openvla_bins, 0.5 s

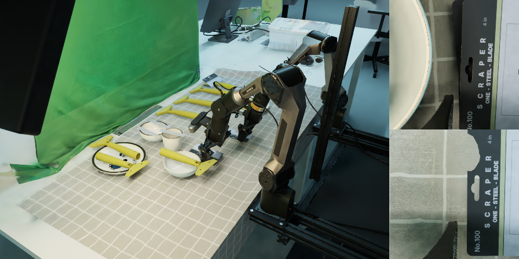R 199 12 1374, -25 73 64, 49 -47 73, 84. L 62 75 1246, -12 67 73, 58 -55 60, 84. Camera 746, 0 -86 -52

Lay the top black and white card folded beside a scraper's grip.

128 134 132 128 128 128 215 129 135 132 128 128 128 217
